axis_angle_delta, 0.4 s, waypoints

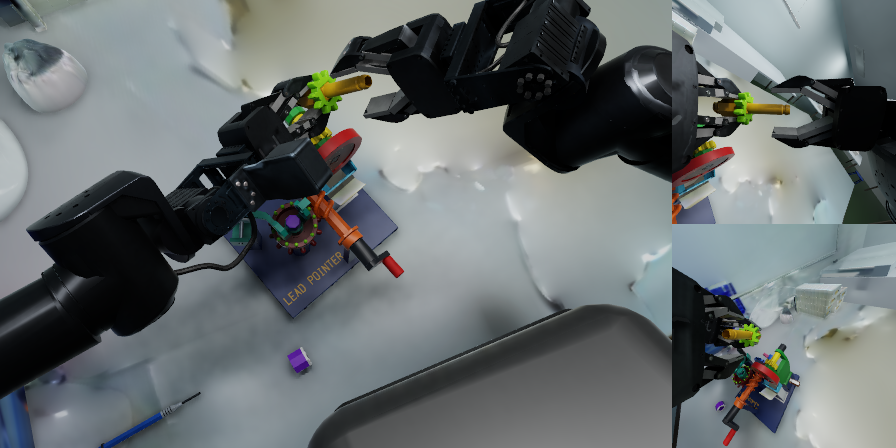R 430 -87 361, 40 61 -68, -58 -40 -70, 57. L 461 -41 314, 54 -78 -31, -73 -24 -64, 27. Camera 164 42 907, 23 -9 -97, -36 -93 0

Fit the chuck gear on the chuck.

right position: -1.5 -2.7 3.0; rotation: -0.31 -0.90 -0.32 0.6; gripper: 5.8
left position: 0.0 0.0 0.0; rotation: 0.54 0.74 -0.39 0.8; gripper: 0.3
